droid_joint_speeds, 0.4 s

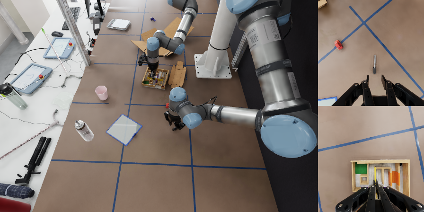R joints 24 -16 45 -77 106 84, 446 164 25, 0 1 -100, -18 -98 -1, 4. L joints -41 -70 -108 -132 -117 71, 306 584 54, -1 0 -100, -75 66 0, 43. Camera 372 1111 1020, 2 -57 -82, -100 -3 -1

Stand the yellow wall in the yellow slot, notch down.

[0.00, 0.00, 0.00, 0.00, 0.00, 0.00, 0.79, 0.00, 0.00, 0.00, 0.00, 0.00, 0.00, 0.51]
